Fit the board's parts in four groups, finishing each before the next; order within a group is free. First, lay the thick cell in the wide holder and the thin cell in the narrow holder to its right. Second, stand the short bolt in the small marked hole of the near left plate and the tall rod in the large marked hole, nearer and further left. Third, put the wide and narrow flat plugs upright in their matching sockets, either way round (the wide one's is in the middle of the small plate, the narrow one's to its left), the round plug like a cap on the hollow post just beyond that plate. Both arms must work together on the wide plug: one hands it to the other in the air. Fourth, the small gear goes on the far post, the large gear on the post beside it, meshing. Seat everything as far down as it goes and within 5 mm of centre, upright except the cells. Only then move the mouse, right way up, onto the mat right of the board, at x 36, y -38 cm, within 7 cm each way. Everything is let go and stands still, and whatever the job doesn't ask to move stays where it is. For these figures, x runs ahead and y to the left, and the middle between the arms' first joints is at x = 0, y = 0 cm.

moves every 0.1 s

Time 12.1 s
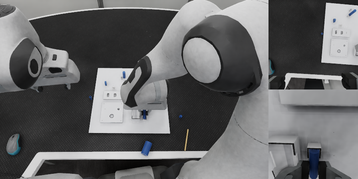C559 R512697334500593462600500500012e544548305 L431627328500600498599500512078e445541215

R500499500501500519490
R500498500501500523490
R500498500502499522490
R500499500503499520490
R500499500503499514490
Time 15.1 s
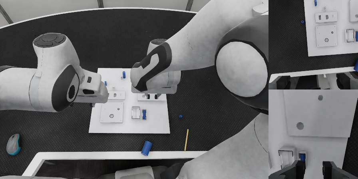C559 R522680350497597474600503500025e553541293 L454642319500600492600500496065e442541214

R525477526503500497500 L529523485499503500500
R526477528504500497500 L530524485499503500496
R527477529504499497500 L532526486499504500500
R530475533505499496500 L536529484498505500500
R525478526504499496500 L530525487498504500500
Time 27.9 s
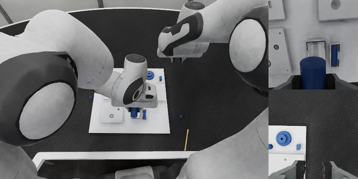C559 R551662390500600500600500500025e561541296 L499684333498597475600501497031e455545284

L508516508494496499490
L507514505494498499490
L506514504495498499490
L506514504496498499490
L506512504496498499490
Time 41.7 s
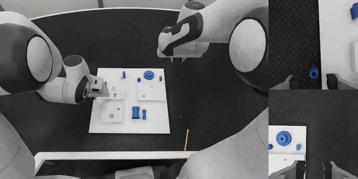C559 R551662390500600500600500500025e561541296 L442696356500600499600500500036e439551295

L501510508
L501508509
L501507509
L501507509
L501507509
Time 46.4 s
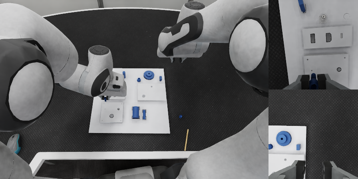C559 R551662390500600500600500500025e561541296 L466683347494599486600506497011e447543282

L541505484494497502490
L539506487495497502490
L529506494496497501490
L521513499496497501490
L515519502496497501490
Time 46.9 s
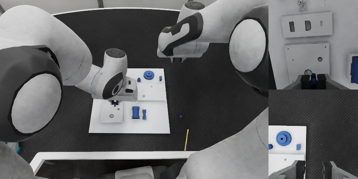C559 R551662390500600500600500500025e561541296 L477683341491598481600509497011e450543282

L512523504496497501490
L510525505497498500490
L509524506
L507520507
L506518508
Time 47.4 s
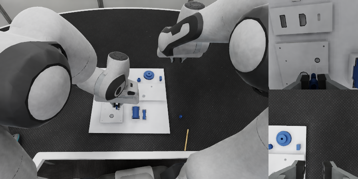C559 R551662390500600500600500500025e561541296 L478688340491597477600509497011e452546286

L506518509
L505517509
L505518510
L505517510
L505516510
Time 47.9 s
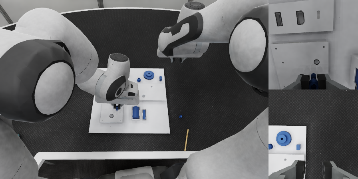C559 R551662390500600500600500500025e561541296 L479690340491597476600509498011e452547289

L505514510
L504512510
L504511510
L504511510
L504510508
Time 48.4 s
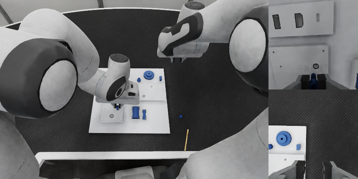C559 R551662390500600500600500500025e561541296 L479691341491597477600509498011e452548290

L503508505
L502505503
hold
hold
L499497500
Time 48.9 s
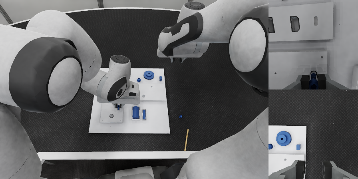C559 R551662390500600500600500500025e561541296 L480694343491597478600509499011e453550293

L499497499
L499497499
L499497499
L499497499
L499497499
L499497499
L499497498
L499497498
L499498498
L499499497
L499500497
L499500497
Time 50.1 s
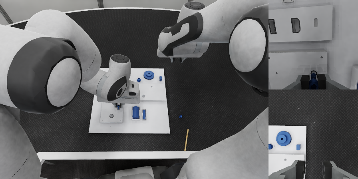C559 R551662390500600500600500500025e561541296 L480694343491597478600509499011e453550292

L499500497
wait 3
L500501501
L500502501501500500490
L500503501
L500504501
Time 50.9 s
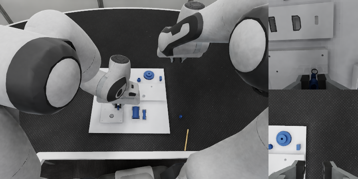C559 R551662390500600500600500500025e561541296 L480694342491597478600509499011e453550292

L500505501
L501506501
L501506501
L501506502
L501505502
L501505502
L501505502
L501505502
L501505501
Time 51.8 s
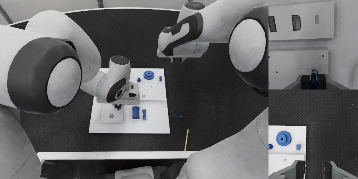C559 R551662390500600500600500500025e561541296 L479694342491597479600509499011e453550292

L501504501
L501502501
L500502501
L501502502
L501503503
L502503505
L503503506
L503504506
L503504506
L502504505
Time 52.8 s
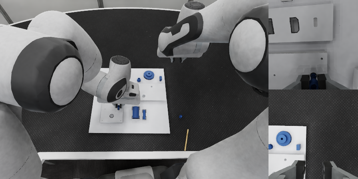C559 R551662390500600500600500500025e561541296 L480695343491597479600509499011e453550293

L502504504
L502502504
L502501504
L502501504
L502501504
L502501504
L502501504
L502501504
L502501504
L501501502504500498490
L500502499508500497490
L500502499509500496490
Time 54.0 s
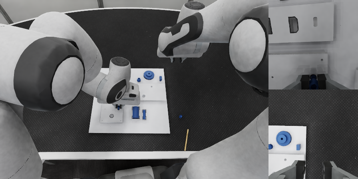C559 R551662390500600500600500500025e561541296 L480696343492598482600508499011e454551293

L499503498511500495490
L499503498513500494490
L499503497514500493490
L499502497514500493490
L499501497510499495490
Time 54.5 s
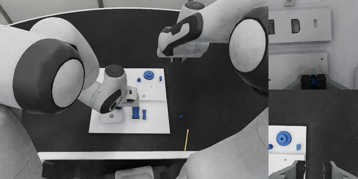C559 R551662390500600500600500500025e561541296 L480697343498600498600502499011e454550292

L499501498506499497490
L499501498
L499501498
L499501498
L499501498
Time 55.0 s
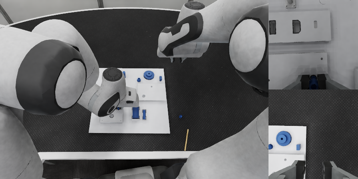C559 R551662390500600500600500500025e561541296 L480697343499600501600501500010e455550292

L499501498
L499501498
L498497496
L497493495
L497493495500500499514
L497493494500500499514
L497493494500500499513
L497493495
L498493495
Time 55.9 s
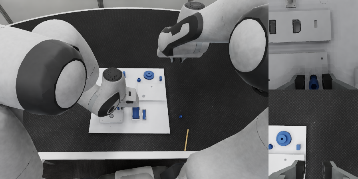C559 R551662390500600500600500500025e561541296 L480697342499600501600501500023e455550291

L498493495
L498493495
L497493496
L498481499
L499469501
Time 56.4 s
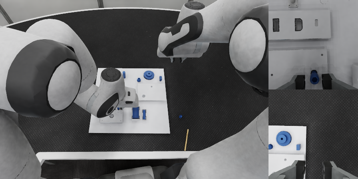C559 R551662390500600500600500500025e561541296 L480694342501600502600499501023e453548289

L502462518500501501505
L503460533499501502505
L505469544498501502509
L507480551497501502506
L509492549497501501500
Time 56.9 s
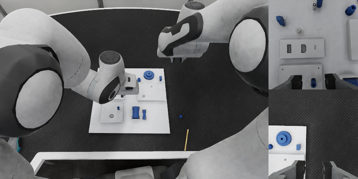C559 R551662390500600500600500500025e561541296 L480682351501600504600499501031e450544282

L510500550496501501505
L512506552495501501505
L512510551495502501500
L512511554495502501500
L512512555495501501500
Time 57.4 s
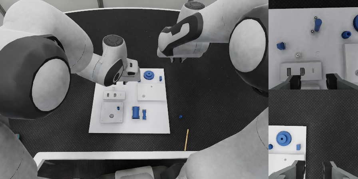C559 R551662390500600500600500500025e561541296 L482678367500600504600500501035e450547288

L511512554496501501500
L510512550496501501500
L509513544496501501500
L507513538496501501500
L506513532496501501500
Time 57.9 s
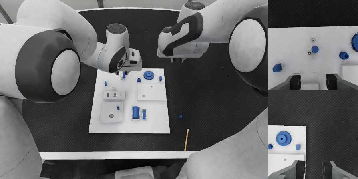C559 R551662390500600500600500500025e561541296 L484678383501600503600499501035e451553297

L505513527496501501500
L504512523496501501500
L503513519496501501500
L502515517496501501500
L502516516496501502500
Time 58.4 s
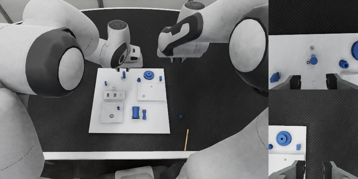C559 R551662390500600500600500500025e561541296 L485679388501600503600499501035e451556301

L502517515497501502500
L502516514497501502500
L502514512497501502500
L502512510497501502500
L502511509497502502500
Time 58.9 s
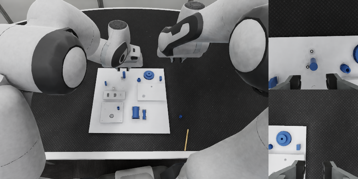C559 R551662390500600500600500500025e561541296 L485681390502600502600498501035e451558303

L501510508497502502500
L501510507497501502500
L501508507
L502506506
L503503504
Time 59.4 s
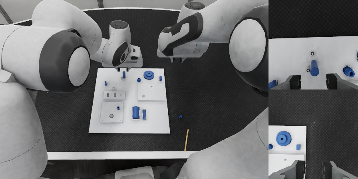C559 R551662390500600500600500500025e561541296 L485684391500600500600500500035e452560305

L502500502
L501498500
L499497499
L499498499
L499498498
L499498498
L499498498
L499498498
L499498498
L499498498
L499498498
L499498498
L499498498
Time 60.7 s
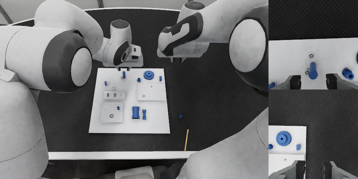C559 R551662390500600500600500500025e561541296 L485684392500600500600500500035e453561305

L499499497
L499500497
L499500497
hold
hold
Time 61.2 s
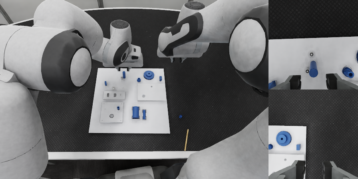C559 R551662390500600500600500500025e561541296 L485684392500600499600500500035e453561305

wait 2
L500509501
L500516501
L500520501
L501523503
L502523505
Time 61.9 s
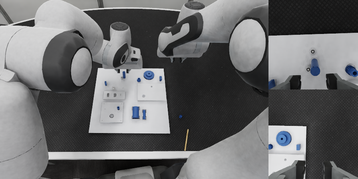C559 R551662390500600500600500500025e561541296 L484686390499600498600501500035e453561306

L503522507
L503521508
L504517508
L504516509
L504516509
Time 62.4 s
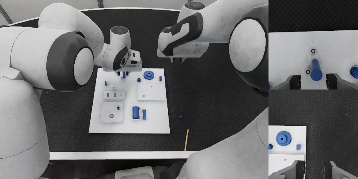C559 R551662390500600500600500500025e561541296 L484690389500600497600500501035e453563307

L504516510503501499500
L504516510
L504514510
L504512510
L504510510
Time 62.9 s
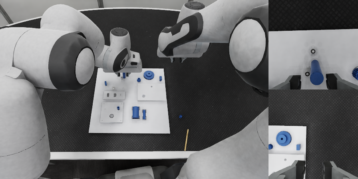C559 R551662390500600500600500500025e561541296 L484692389500600498600500501035e453564308

L504509510
L503509509
L503507508
L502504506
L502501503
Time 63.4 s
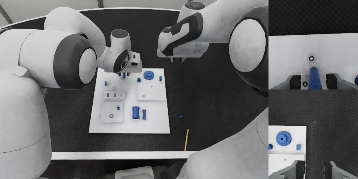C559 R551662390500600500600500500025e561541296 L485695392501600500600499500035e453567310

hold
L500498499
L499498499
L499498498
L499498498
L499498498
L499498498
L499498498
L499498498
L499498498
L499498498
L499498498
L499498498
L499499498
L499499498
L499500498
L499500498
L499500498499500501472
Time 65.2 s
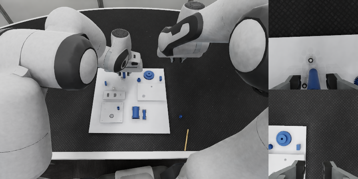C559 R551662390500600500600500500025e561541296 L485695392501600500600499500028e454567310

L499500498499500501472
L500500499500500501484
L500499499500500500492
L500499499500500500492
L500499500500500500492
L501500500
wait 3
L500485499
L499469497
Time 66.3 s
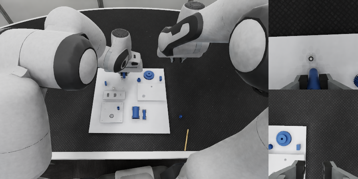C559 R551662390500600500600500500025e561541296 L485694392500600500600500500015e454566310

L496464484498500501490
L492465470
L490471457496500500490
L489482449496499500490
L489489445495499500490
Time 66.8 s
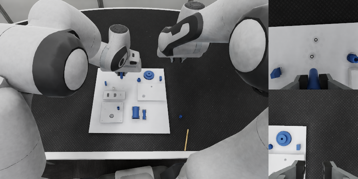C559 R551662390500600500600500500025e561541296 L482683382497600497600503499015e452556300

L488493445496499499490
L492495459497499499490
L492496460
L492496460499499498490
L491497455499499498490
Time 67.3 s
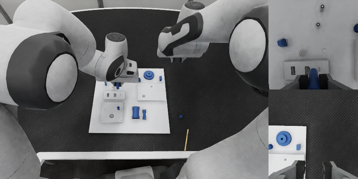C559 R551662390500600500600500500025e561541296 L478683365494599491600506499015e451549292

L494498465
L493497464500499497490
L493497463500499497490
L492497457499499498490
L494497467
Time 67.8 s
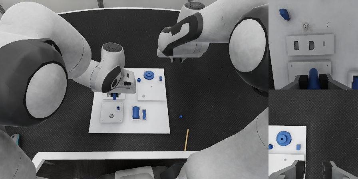C559 R551662390500600500600500500025e561541296 L475683350493599487600507499015e450545285

L493498466500500498490
L493499465
L492500464500500498490
L494500470
L496504477
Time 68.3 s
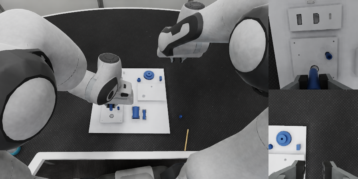C559 R551662390500600500600500500025e561541296 L472683338492598484600508499015e449542279

L498508484501499497490
L499511488501499497490
L501509494501499497490
L503511499502499497490
L504512503502499497490
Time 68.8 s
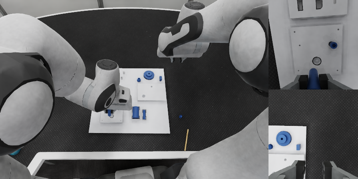C559 R551662390500600500600500500025e561541296 L471686332492598483600508499015e449541278

L505511505502499497490
L505513505502499497490
L505515506502500497490
L504516506502500498490
L504516506
